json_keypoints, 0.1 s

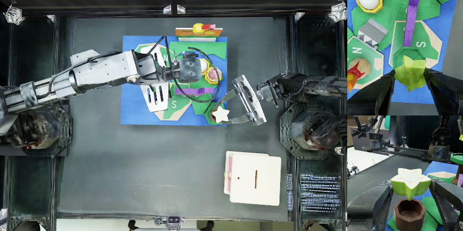R 47 -136 163, -45 89 9, 89 44 5, 45. L 122 26 224, 1 -24 -97, -99 -15 3, 35. Camera 6 -14 861, 5 2 -100, 0 -100 -2
{"right": {"points": [100.4, -243.0, 152.0, 17.9, -150.7, 161.6, 75.6, -122.0, 164.8]}, "left": {"points": [120.3, 55.4, 340.7, 94.3, 22.0, 225.1, 148.7, 30.2, 223.6]}}

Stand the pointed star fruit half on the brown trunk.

{"right": {"points": [99.3, -245.0, 149.0, 37.2, -142.4, 159.4, 55.1, -133.5, 160.1]}, "left": {"points": [116.7, 55.7, 327.8, 111.0, 26.2, 211.2, 130.7, 29.4, 211.1]}}
